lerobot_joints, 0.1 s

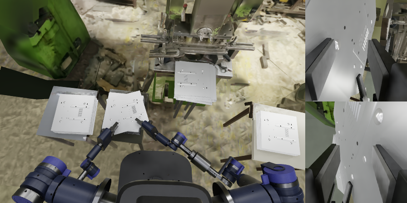R joints 109 -93 -127 -77 7 23 93, 398 141 133, 58 73 -36, -22 -28 -93, 30. L joints 122 92 -77 -102 43 1 -126, 363 286 132, 83 -44 -34, 30 -16 94, 30. Camera 71 50 1347, 36 0 -93, 3 -100 2
{"right_j1.pos": 108.6, "right_j2.pos": -92.5, "right_j3.pos": -127.3, "right_j4.pos": -76.7, "right_j5.pos": 7.0, "right_j6.pos": 22.6, "right_j7.pos": 93.4, "right_grip.pos": 34, "left_j1.pos": 121.8, "left_j2.pos": 91.7, "left_j3.pos": -76.9, "left_j4.pos": -102.3, "left_j5.pos": 43.0, "left_j6.pos": 0.9, "left_j7.pos": -126.3, "left_grip.pos": 33}

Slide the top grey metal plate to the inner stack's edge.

{"right_j1.pos": 108.6, "right_j2.pos": -92.6, "right_j3.pos": -127.4, "right_j4.pos": -77.0, "right_j5.pos": 7.4, "right_j6.pos": 23.5, "right_j7.pos": 93.2, "right_grip.pos": 34, "left_j1.pos": 122.0, "left_j2.pos": 91.1, "left_j3.pos": -76.5, "left_j4.pos": -102.8, "left_j5.pos": 43.0, "left_j6.pos": 1.9, "left_j7.pos": -126.6, "left_grip.pos": 34}
